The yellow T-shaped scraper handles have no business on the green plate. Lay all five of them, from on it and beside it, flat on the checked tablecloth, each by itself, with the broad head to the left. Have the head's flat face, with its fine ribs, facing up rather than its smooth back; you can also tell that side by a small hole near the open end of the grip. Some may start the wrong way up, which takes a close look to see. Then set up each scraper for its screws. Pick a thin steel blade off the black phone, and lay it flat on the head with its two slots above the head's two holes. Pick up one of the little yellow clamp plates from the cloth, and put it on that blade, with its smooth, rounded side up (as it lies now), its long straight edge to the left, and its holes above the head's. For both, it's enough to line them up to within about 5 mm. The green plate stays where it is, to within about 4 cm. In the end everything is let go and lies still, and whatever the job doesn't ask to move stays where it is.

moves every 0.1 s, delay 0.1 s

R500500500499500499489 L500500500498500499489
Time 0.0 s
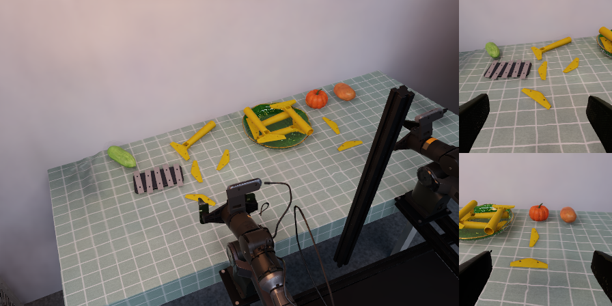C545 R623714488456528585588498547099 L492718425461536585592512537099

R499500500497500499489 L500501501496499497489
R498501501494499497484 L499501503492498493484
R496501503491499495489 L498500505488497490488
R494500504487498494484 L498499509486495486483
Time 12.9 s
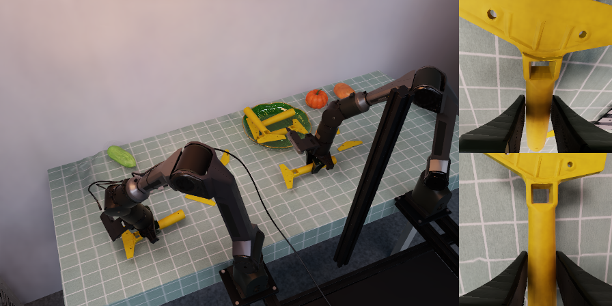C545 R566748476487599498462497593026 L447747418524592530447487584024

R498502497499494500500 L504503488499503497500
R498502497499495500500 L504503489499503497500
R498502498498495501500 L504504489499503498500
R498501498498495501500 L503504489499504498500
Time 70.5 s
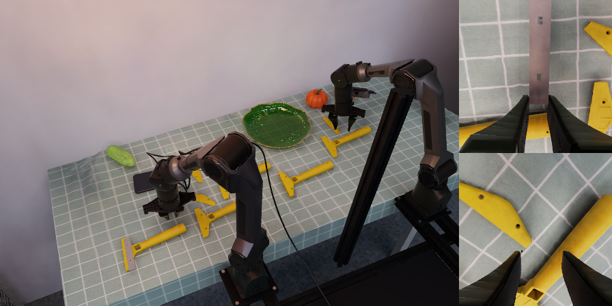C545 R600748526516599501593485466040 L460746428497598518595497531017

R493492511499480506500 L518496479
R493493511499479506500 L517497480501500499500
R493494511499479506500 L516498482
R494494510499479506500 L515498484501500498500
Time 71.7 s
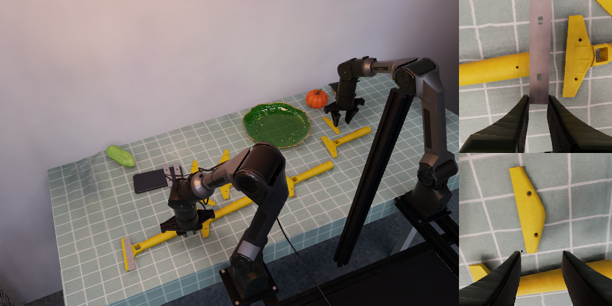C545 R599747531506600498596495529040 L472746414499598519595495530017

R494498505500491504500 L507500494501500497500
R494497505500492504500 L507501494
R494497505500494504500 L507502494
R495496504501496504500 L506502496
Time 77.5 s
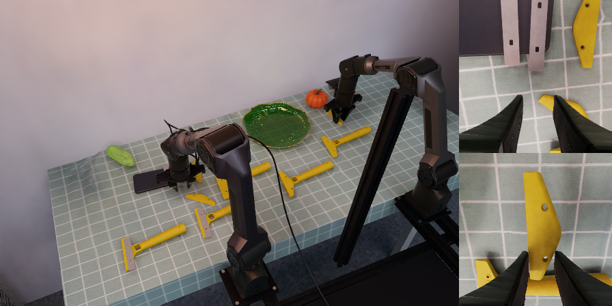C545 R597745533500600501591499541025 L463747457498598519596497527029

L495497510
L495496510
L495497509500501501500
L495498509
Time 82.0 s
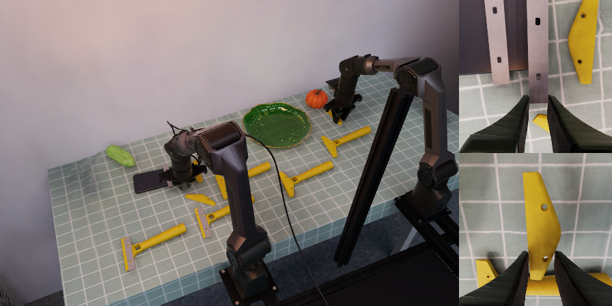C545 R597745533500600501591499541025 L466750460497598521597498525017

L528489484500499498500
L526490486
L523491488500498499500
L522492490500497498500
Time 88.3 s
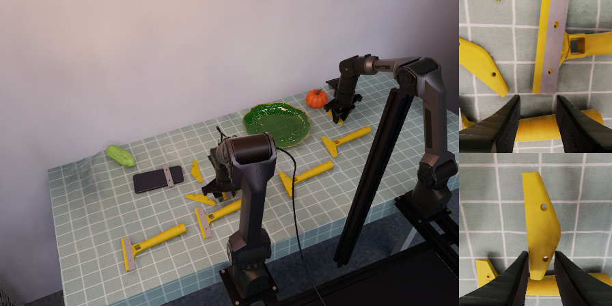C545 R597745533500600501591499541024 L496749450501599517589492544039

L481490502495476498500
L482494500494476498500
L483496499494476498500
L484497499494476498500
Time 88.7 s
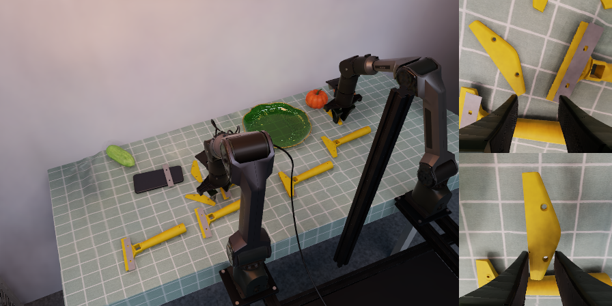C545 R597745533500600501591499541024 L490747450499599511574493567039

L486497500495477498500
L490497500496484498500
L491498500496484498500
L490498500496483498500
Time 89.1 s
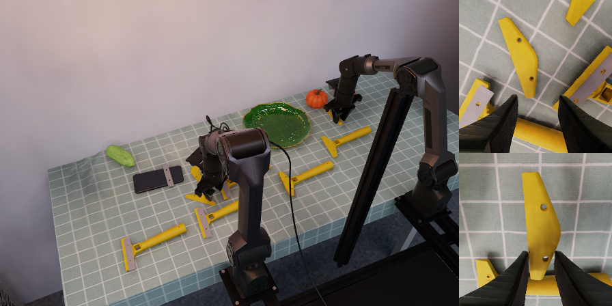C545 R597745533500600501591499541024 L487747450499600506560496580039

L491498501497485499500
L492499501497484499500
L493501500496483499500
L494501500496485499500
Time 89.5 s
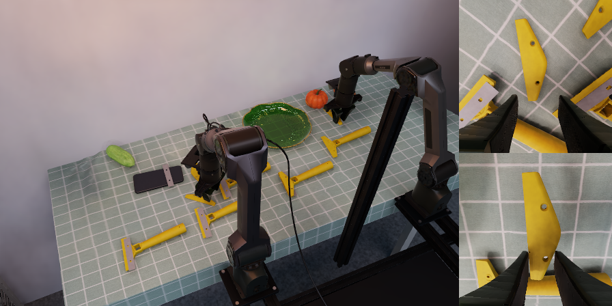C545 R597745533500600501591499541024 L485748450500600501543499590039

L495500500497489499500
L496498501499494499500
L497497501500497499500
L497497501
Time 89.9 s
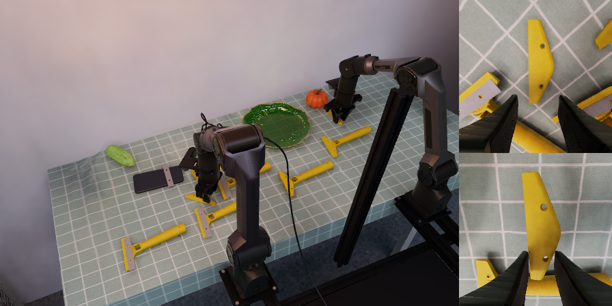C545 R597745533500600501591499541024 L484748449500600499535501594039

L498497501
L498497502
L499498502
hold
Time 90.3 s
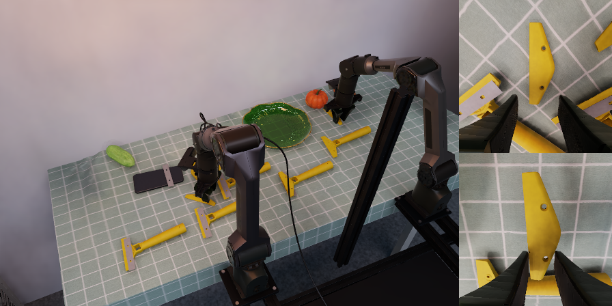C545 R597745533500600501591499541024 L484748449501600499534501594039

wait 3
L501504500
L502509500
L503517501502501500500
L504523501
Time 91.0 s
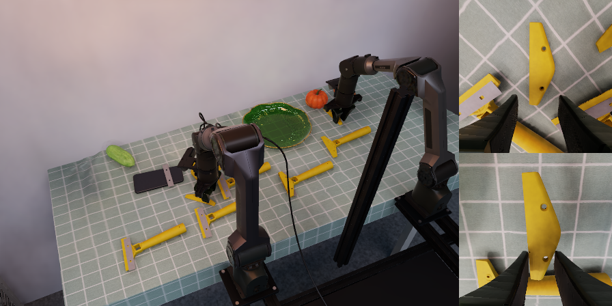C545 R597745533500600501591499541024 L484749450501600499534501594039

L504522500
L503518499
L503512499
L503509499
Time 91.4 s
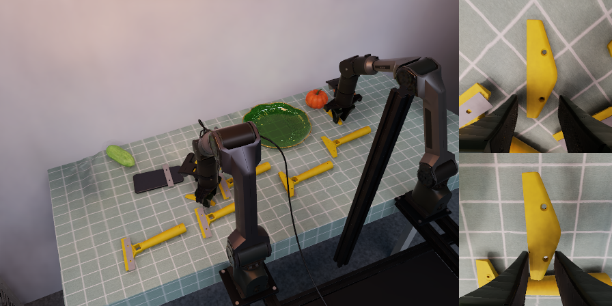C545 R597745533500600501591499541024 L484755450501600500534500594039

L503506499
L503504498
L503503498
L503503498
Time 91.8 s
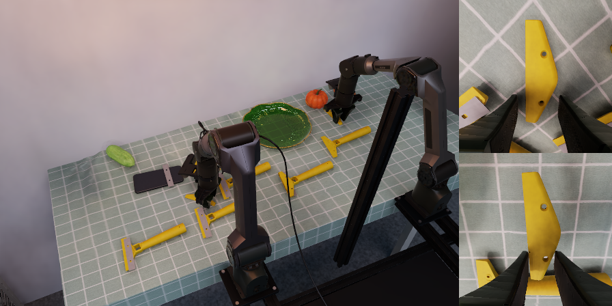C545 R597745533500600501591499541024 L484756450501600500534500594039

L502503499501501500495
L502502499501501500495
L502502499500500500492
L502502500500500500492
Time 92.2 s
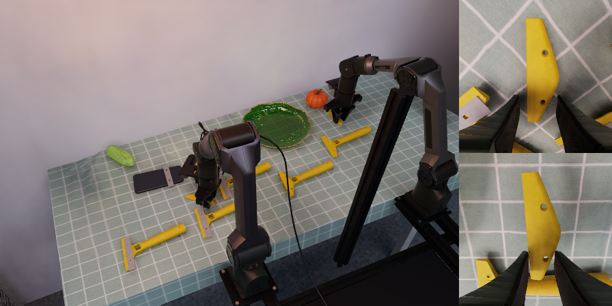C545 R597745533500600501591499541024 L484756449501600500535499594034

L502502500500500500492
L501502501500499500492
L501502500500499500492
L501502500500499500492
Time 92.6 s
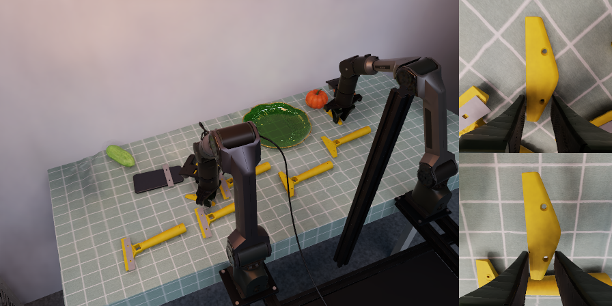C545 R597745533500600501591499541024 L484756449501600501535499594024

L501502500500500500495
L501502500500500500495
L501502500500500500506
L501502500
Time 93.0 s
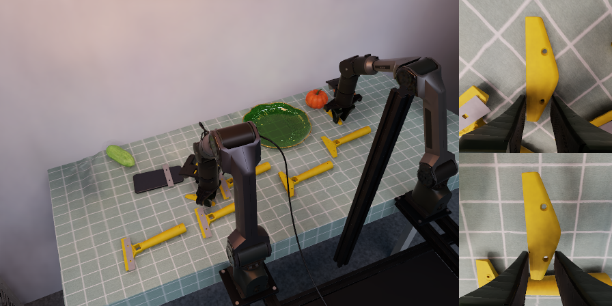C545 R597745533500600501591499541024 L484756449501600501535499594023

L501502500
L501502500
L501496500
L501490500500501500500
L503480488501507500500
L505470477501513500500
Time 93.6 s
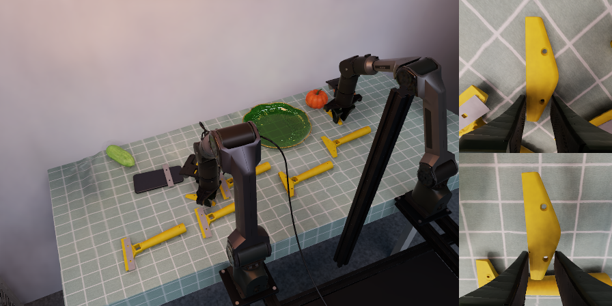C545 R597745533500600501591499541024 L485754449500600502537498593023

L507471469501517500500
L506477466501518500500
L505483468501518500500
L504486470501518500500
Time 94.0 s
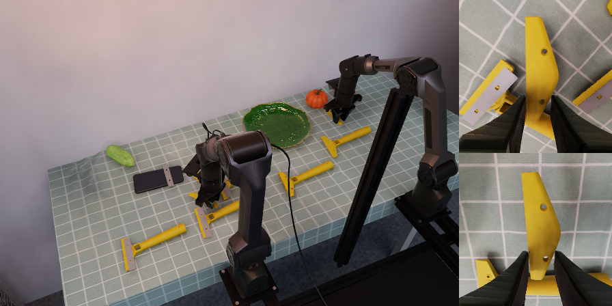C545 R597745533500600501591499541024 L487748441501600504553497585023

L504488473501518500500
L503489475502518500500
L503491477502518500500
L503492478502518500500
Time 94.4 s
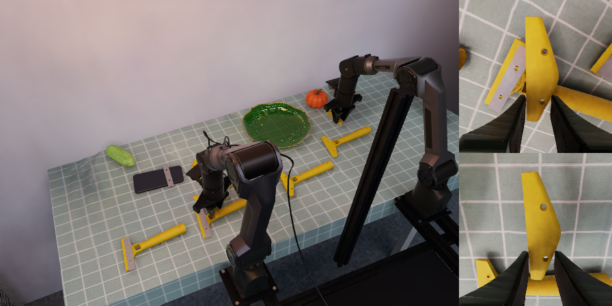C545 R597745533500600501591499541024 L489745431502600506571495570023

L503493480501518500500
L503494482501518500500
L502495488501512500500
L501497489501511500500
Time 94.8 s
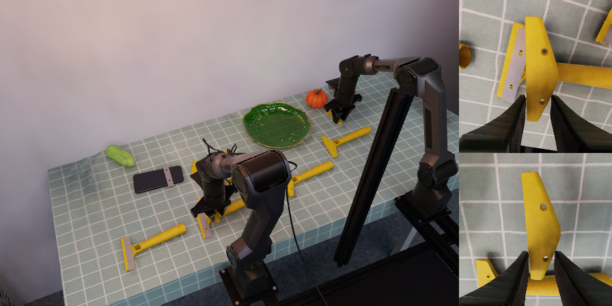C545 R597745533500600501591499541024 L490744426503600507584494555023

L501497490501511500500
L501497491501511500500
L501498491502512500500
L501499491502513499500
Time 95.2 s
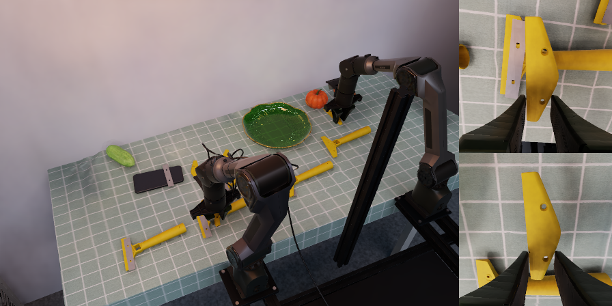C545 R597745533500600501591499541024 L491744423503600508589493544023

L501500493501511500500
L500500496501509500500
L499499498501507500500
L499498499501505500500
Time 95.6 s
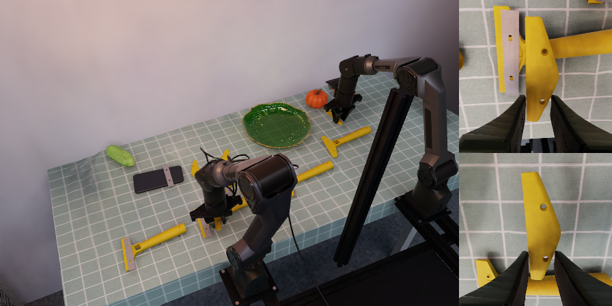C545 R597745533500600501591499541024 L492745421506600508594492533023

L498498500
L498498500
L498498500
L498498500
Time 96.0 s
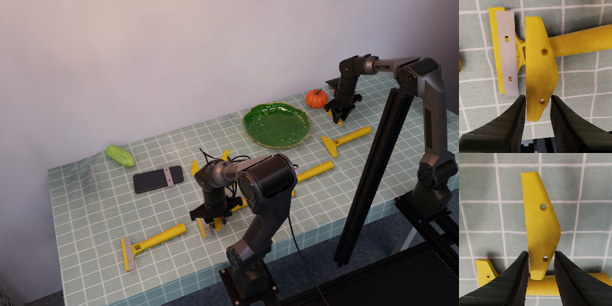C545 R597745533500600501591499541024 L492745421506600508595492531023

L498498500
L499498500
L499498500
hold
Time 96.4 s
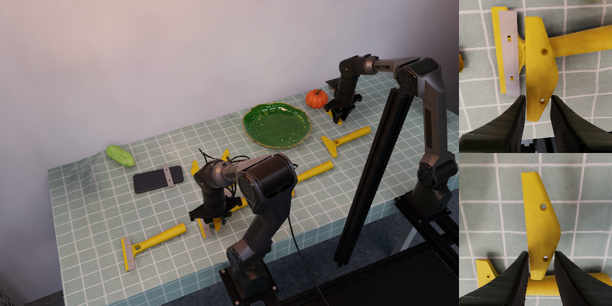C545 R597745533500600501591499541024 L491745421506600508595492531023

L499498501
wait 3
L495501501
L489504501501500501500
L480511500502501501500
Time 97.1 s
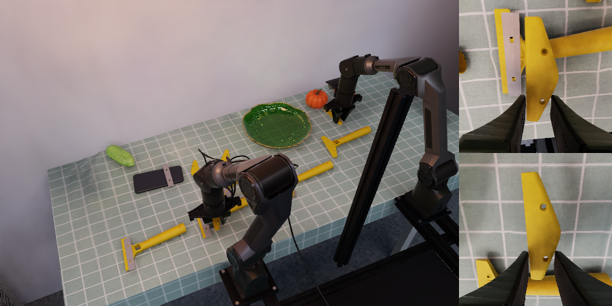C545 R597745533500600501591499541024 L490745421505599509595492531023

L473519500503502501500
L477521502503502502500
L485520502502502502500
L493515501
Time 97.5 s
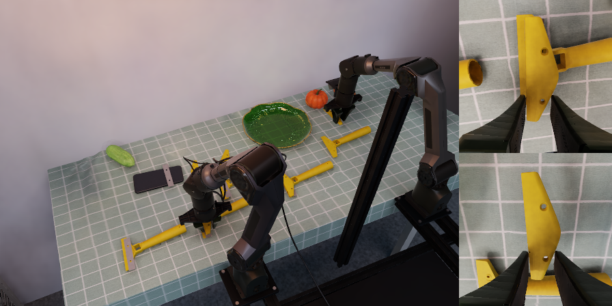C545 R597745533500600501591499541024 L483750422505599512595492529023

L498512499
L502508497
L503506496
L503505496
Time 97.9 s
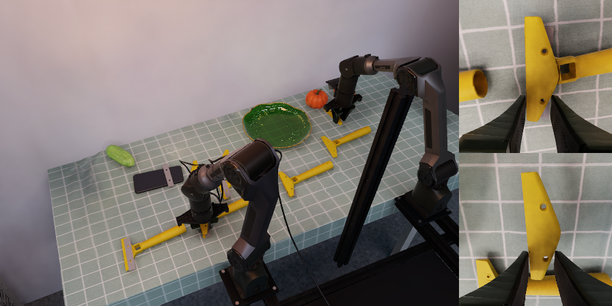C545 R597745533500600501591499541024 L482752422504599513596493529023

L503505496
L502505496
L502504497
L501503498499499500514
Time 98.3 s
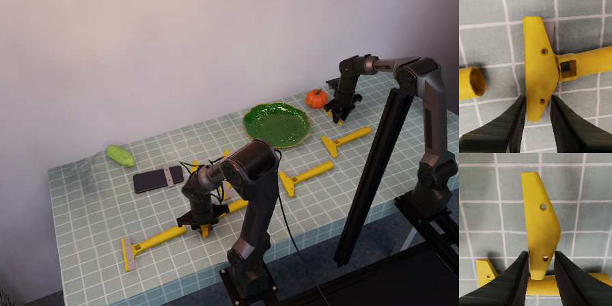C545 R597745533500600501591499541024 L482752422504599512595492529023

L501502499500499500512
L500501500500500500506
hold
hold
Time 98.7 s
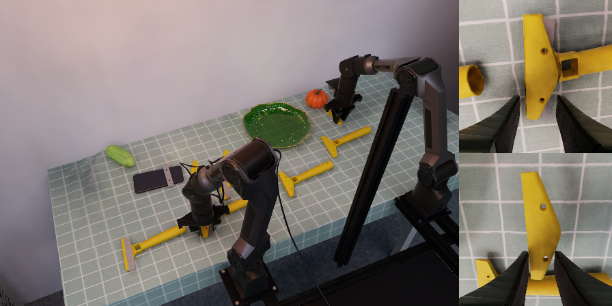C545 R597745533500600501591499541024 L482753421504599512595493529035

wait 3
L500493500
L500487500
L491482512501500501495
L482480524501500501495
L481484525502500502494
L481488527
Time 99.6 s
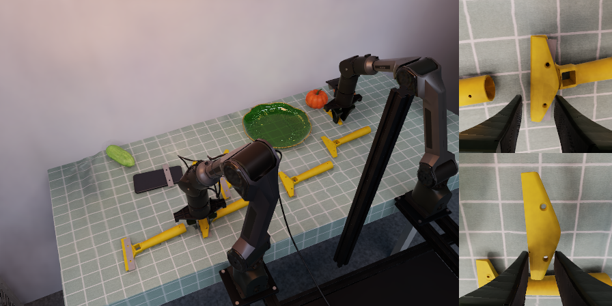C545 R597745533500600501591499541024 L479749425503599513595493531030

L480491529501501501500
L484493524
L483494525501501502500
L482494526
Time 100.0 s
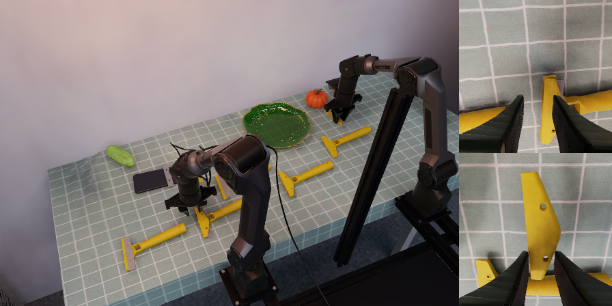C545 R597745533500600501591499541024 L472746435502599515595494531027

L480494529501500502500
L480494529
L482495526501501502500
L483496524501501502500
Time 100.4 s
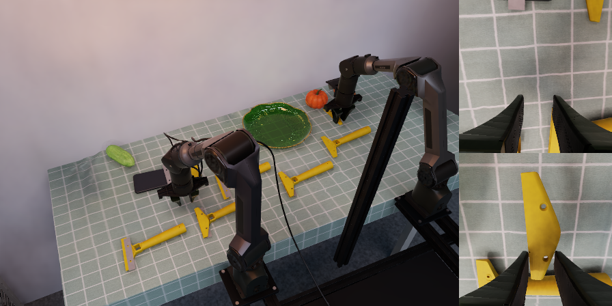C545 R597745533500600501591499541024 L466746443500599516595495531027

L485496522502501502500
L486496521
L488496519502501502500
L489497519
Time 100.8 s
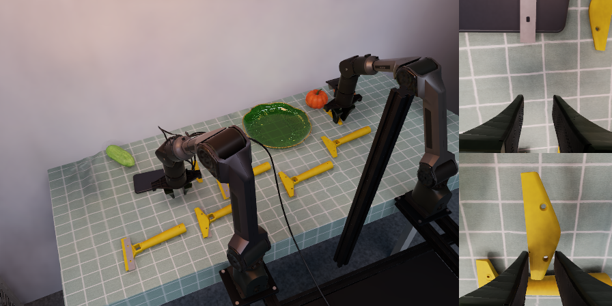C545 R597745533500600501591499541024 L460745450498598518595496531027

L490497517502500502500
L490497516502500502500
L491497515502500503500
L492497514502500503500
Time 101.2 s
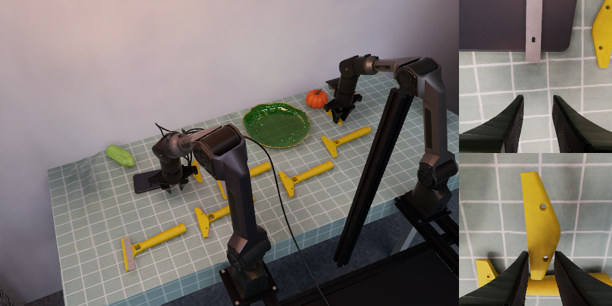C545 R597745533500600501591499541024 L457746454497598520595496532027

L494497511502500503500
L493497511502500503500
L492497511502501503500
L493496511502501503500
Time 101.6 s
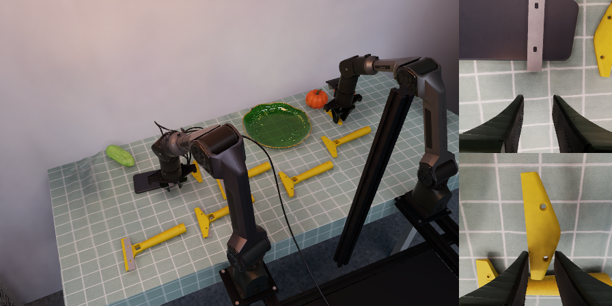C545 R597745533500600501591499541024 L456747457496598520595497532027

L493497511503501503500
L493499511503501504500
L495498509502501503500
L496496508502501502500
